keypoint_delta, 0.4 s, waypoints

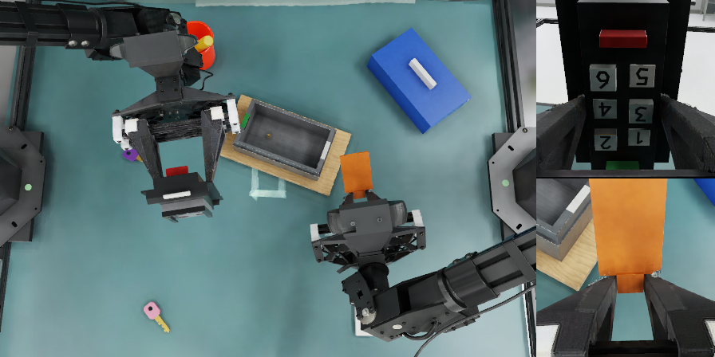R 134 698 122, 2 57 82, 97 -19 12, 17. L -103 555 113, 16 -2 -99, -99 -1 -16, 48. Camera 769, -1 98 21, 100 1 0

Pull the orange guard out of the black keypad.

R503483516529527476496532472 L450500468532499507445499492
